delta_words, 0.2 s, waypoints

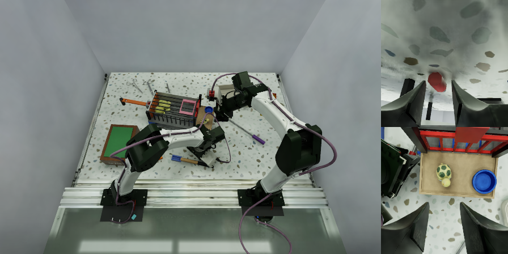R 120 697 449, -70 70 10, 14 -1 99, 43. L 6 847 374, -12 96 26, -67 12 -73, 35. Camera 860, 0 87 49, 100 0 0

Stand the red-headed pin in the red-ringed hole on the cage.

R left 18 up 1 away 4 tipnear 1 ccw 1 open 1 L right 0 tipaway 0 close 1
